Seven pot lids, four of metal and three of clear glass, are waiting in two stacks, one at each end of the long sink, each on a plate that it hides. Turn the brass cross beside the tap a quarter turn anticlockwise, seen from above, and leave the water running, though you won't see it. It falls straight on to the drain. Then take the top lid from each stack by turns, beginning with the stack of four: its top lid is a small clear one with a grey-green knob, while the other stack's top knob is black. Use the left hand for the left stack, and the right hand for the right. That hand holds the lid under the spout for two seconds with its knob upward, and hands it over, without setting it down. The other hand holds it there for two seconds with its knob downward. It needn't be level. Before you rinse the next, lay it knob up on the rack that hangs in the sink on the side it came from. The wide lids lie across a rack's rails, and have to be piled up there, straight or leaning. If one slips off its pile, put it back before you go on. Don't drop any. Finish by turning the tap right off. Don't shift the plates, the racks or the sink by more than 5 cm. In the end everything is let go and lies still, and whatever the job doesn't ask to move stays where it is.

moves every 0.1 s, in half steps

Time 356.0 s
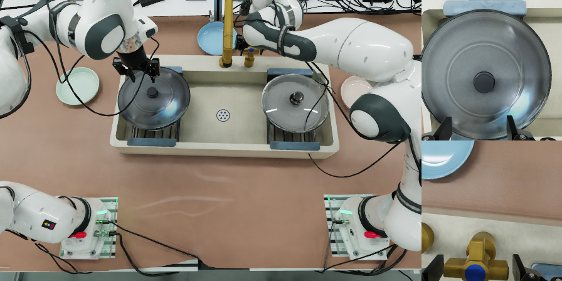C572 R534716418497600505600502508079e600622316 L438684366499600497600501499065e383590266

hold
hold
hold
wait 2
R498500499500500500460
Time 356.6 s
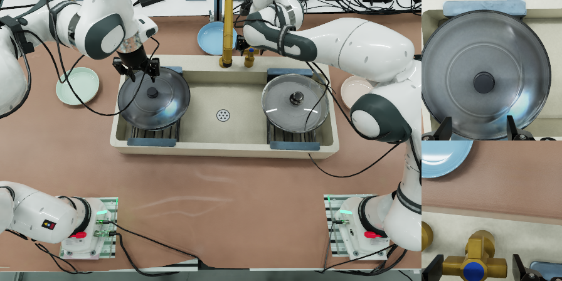C572 R534716417497600505600502508078e600621315 L438684366499600497600501499065e383590266

R497500501500500500460
R497500501502500501460
R502502501501500498460
R502502501501500498460
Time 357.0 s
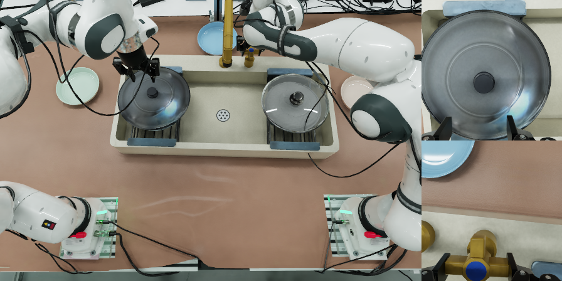C572 R534716417497600505600503508066e600621315 L438684366499600497600501499065e383590266

R502502501501500498460
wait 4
R502502501500528500490
R502502501499556502490
R502502501498580504490
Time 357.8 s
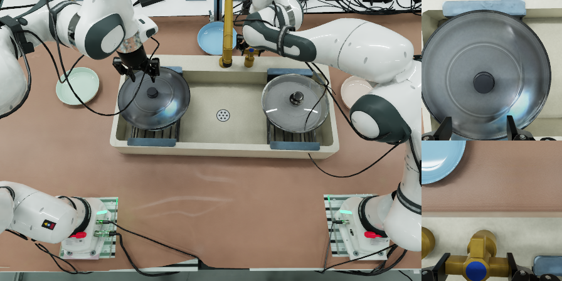C572 R534716417497600506600503493066e599621315 L438684366499600497600501499065e383590266

R502502501497590505490
R502502501495594506490
R502502501494596508490
R503502499493598510490
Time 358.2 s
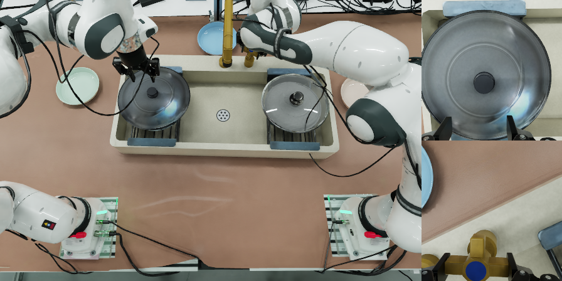C572 R534716418499600507586504449066e597621313 L438684366499600497600501499065e383590266

R504502500492598512490
R504502500493598510490
R504500500493598510490
R504500500494598508490
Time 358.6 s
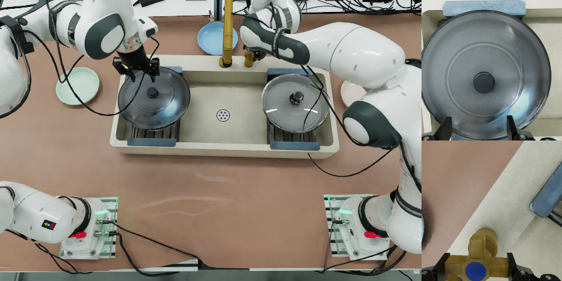C572 R533716418497600505551506414066e596622312 L438684366499600497600501499065e383590266

R505500498494598508490
R507500499494598508490
R507500499494598508490
R506500496496568505490
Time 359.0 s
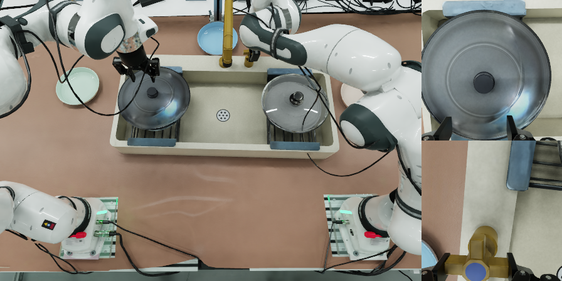C572 R534716418496600506505506400066e594622311 L438684366499600497600501499065e383590266

R506500496496540503490
R506500496497520501490
R506500496496516503490
R506500496496516503490
R506500496496516503490
R506500496496516503490
R506500496496516503490
R506500496496516503490
R506500496496516503490
R506500496496516503490
R506500496496516503490
R506500496496516503490
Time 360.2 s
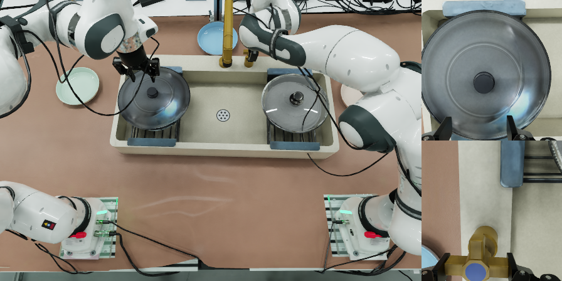C572 R534716418496600506499506400066e594622311 L438684366499600497600501499065e383590266

R506500496496516503523
R506500496496516503523
R506500496496516503523
R504500495496512503517
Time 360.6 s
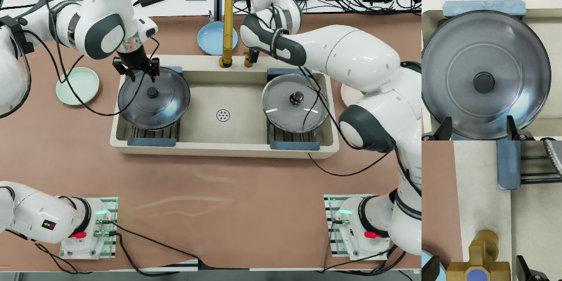C572 R535717419497600506493505400087e594622311 L438684366499600497600501499065e383590266

R494498493
R490498493
R489498495
R493500497
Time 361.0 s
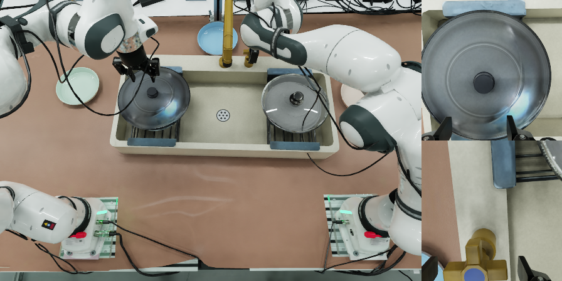C572 R535716418496600505491504400089e594621310 L438684366499600497600501499065e383590266

hold
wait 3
R502476501
R502450501500496500500
R503426499500494500500
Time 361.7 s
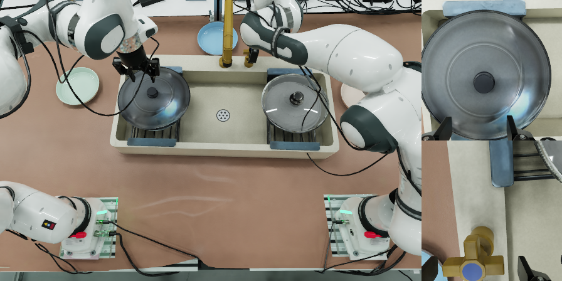C572 R534714417495600504492504400089e594620310 L438684366499600497600501499065e383590266

R504410502501492498500
R505406504502490496500
R507410508503488495500
R508414511504488495500
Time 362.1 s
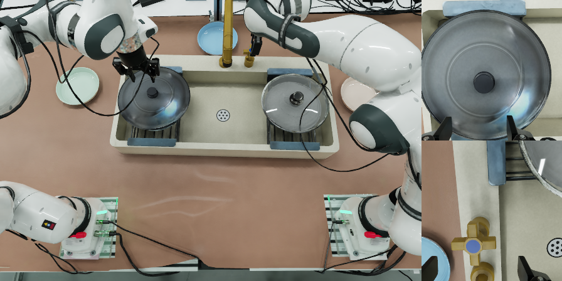C572 R534700415493600503494502400089e597616308 L438684366499600497600501499065e383590266

R509418513505488494500
R510444516505490494500
R510466516503492493500
R509488518503494493500
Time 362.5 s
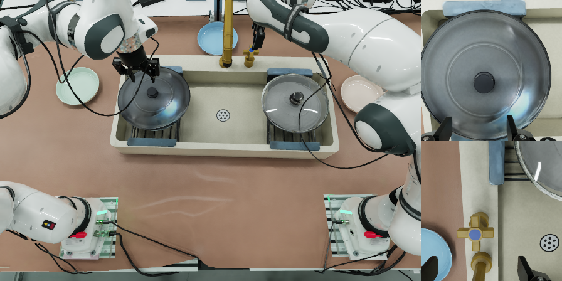C572 R534691414493600503497503400089e598614307 L438684366499600497600501499065e383590266

R510500520503496493500
R509502522505496494500
R509502522505496494500
R506502520504496495500
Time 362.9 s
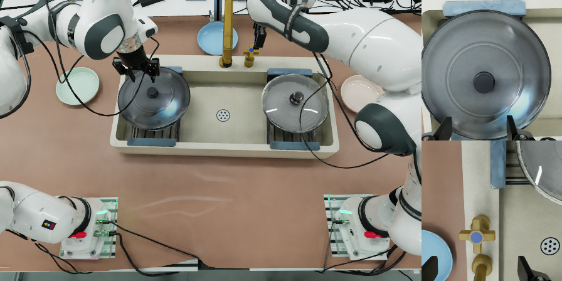C572 R535691415495600504498504400089e598615307 L438684366499600497600501499065e383590266

R501502516
R497504512
R495504506
R495504502
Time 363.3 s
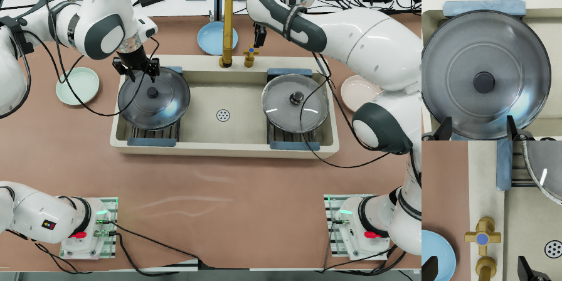C572 R535691417496600505499505400089e598616308 L438684366499600497600501499065e383590266

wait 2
R502496496
R502496496
R502498496
R502498496
R502498496
R502498496
R502498496
R502498496
R502498496
R502498496
R502498496
R502498496
R502498496
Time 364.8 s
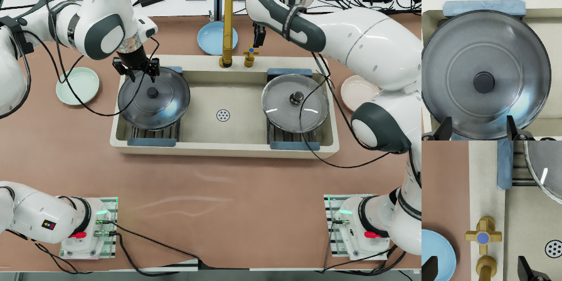C572 R535691417496600505499505400089e598616308 L438684366499600497600501499065e383590266

hold
hold
hold
R501504498
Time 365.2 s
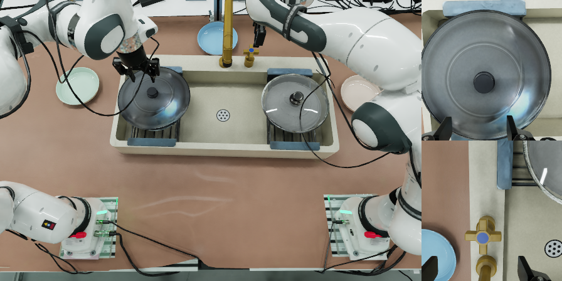C572 R535691417496600505499505400089e598616308 L438684366499600497600501499065e383590266

done
